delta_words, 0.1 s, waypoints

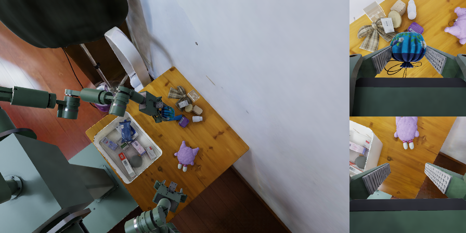R -7 1067 -27, 11 97 23, 90 0 -43, 77. L -45 1152 349, 47 88 -2, 2 -3 -100, 71. Camera 1239, 0 96 28, 100 0 0

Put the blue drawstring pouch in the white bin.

R right 0 tipaway 0 open 2 L left 64 up 50 near 140 tipnear 4 cw 3 close 7
